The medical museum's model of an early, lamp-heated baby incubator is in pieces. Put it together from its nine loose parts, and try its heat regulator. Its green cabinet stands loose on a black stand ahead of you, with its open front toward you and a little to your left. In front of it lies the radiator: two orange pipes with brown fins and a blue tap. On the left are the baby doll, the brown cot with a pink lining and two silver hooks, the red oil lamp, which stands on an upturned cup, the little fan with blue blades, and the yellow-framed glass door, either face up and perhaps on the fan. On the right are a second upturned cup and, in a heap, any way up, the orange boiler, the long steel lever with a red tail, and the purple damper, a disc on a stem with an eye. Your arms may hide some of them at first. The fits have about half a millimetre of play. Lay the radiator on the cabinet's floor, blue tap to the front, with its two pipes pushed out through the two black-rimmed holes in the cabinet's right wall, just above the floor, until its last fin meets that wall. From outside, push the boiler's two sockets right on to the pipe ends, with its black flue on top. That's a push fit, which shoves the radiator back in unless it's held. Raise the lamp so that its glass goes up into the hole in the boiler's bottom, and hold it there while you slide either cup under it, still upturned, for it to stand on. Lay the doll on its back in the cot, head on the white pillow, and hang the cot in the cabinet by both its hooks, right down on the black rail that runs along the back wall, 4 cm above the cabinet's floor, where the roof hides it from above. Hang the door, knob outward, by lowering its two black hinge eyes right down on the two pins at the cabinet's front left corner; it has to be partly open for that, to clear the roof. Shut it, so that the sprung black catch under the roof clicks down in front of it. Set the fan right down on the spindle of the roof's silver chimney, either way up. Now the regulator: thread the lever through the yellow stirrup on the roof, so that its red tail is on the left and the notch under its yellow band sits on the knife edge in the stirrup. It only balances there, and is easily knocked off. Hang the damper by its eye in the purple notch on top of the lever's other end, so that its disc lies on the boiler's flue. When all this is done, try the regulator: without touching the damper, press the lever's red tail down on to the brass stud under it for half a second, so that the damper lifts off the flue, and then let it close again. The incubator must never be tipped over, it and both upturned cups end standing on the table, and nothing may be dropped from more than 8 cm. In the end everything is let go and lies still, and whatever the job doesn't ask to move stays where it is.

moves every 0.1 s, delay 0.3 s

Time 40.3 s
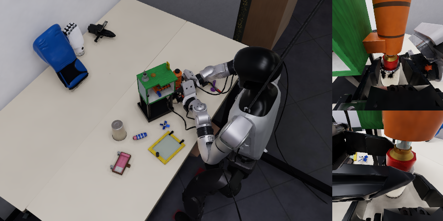C556 R508799474413529460458501591075e590763488 L510786475451515586587503549044e541782391

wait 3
R513499507 L504498492
R526498515 L509498483500501500500
R522496512 L510498485
R521493510 L512496486501503500500
R525494512 L513497484501503500500
R522495513 L511498485
R508494504 L512496482501510499500
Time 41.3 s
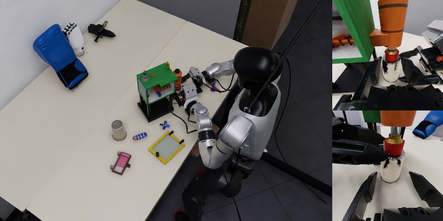C556 R516799478414531460458500591075e595761489 L512786471451516586587504549044e542782386

R500496499 L512496474500517499500
L500498466499514497500
L490496468500508496500
L481498468499503496500
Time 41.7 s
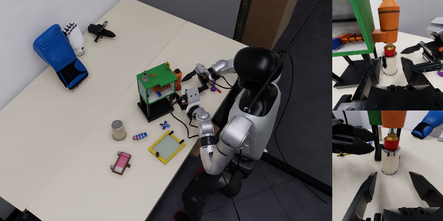C556 R522798482413530460458500591075e599758490 L515786464457516589590505543044e542782379

L485499477
L483499478499500497500
L479500475498499497500
L472503467496497497500
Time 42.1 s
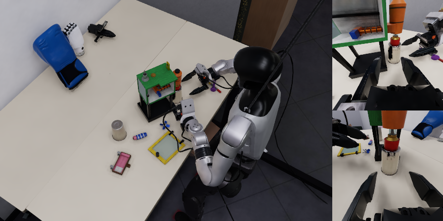C556 R522798481413530460458500591075e599758490 L512787453467521592594504533044e540776366

L479502476498497497500
L478501476497497496500
L475501473495497496500
L469503466493496495500e497486487
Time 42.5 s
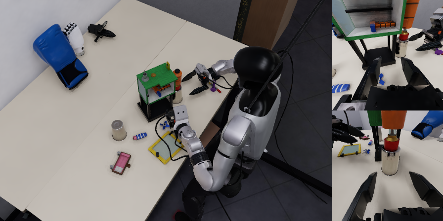C556 R522798481413529460458501591075e599758490 L505788444467525591594503533044e538772360

L477502475495496496500e500492492
L476503475495496496500
L473503471494496497500
L468505465492495496500
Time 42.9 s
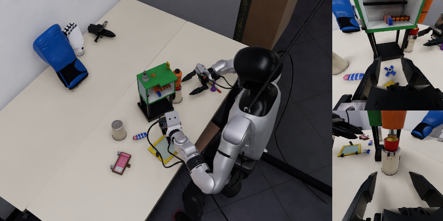C556 R522798481413529460458501591075e599758490 L498788436466532589594501535044e537768356

L475502474495496497500
L476505477494497496518
L476506480494498497518
L474507478493497497511
